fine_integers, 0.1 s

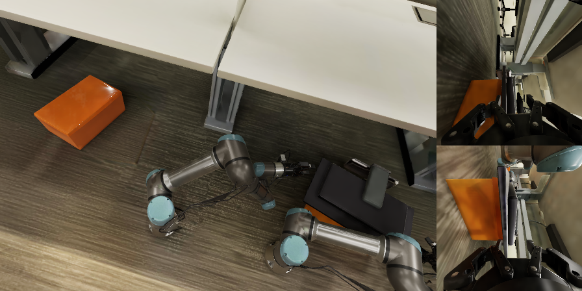R 228 -942 192, 80 61 1, -1 0 100, 67. L 451 -379 193, 29 -96 1, -2 1 100, 67. Camera -299 102 1289, 56 4 -83, 25 -96 12
22776,-94204,19243,8207,16664,16712,6715,45136,-37876,19296,15477,2223,2454,6667

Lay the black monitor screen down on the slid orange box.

22623,-94211,19358,8232,16626,16749,6659,45105,-37742,19700,15463,2220,2459,6681
